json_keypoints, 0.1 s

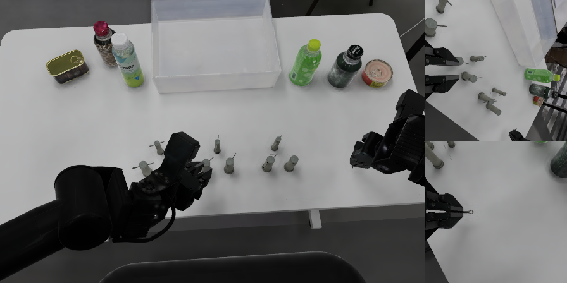R 415 -338 62, 17 5 -98, -48 -87 -13, 3. L 367 34 120, 53 -47 -70, -60 -80 9, 16. Camera 143 11 846, 38 0 -93, 1 -100 0
{"right": {"points": [394.5, -344.4, 180.3, 420.3, -328.2, 63.6, 409.0, -348.4, 60.6]}, "left": {"points": [303.3, 90.5, 204.3, 356.0, 19.5, 121.3, 377.4, 47.8, 118.2]}}

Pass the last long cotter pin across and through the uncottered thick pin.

{"right": {"points": [387.8, -341.5, 185.6, 416.6, -320.2, 70.6, 411.6, -339.3, 67.6]}, "left": {"points": [304.1, 76.9, 202.7, 354.8, 1.6, 122.1, 377.0, 30.3, 117.5]}}
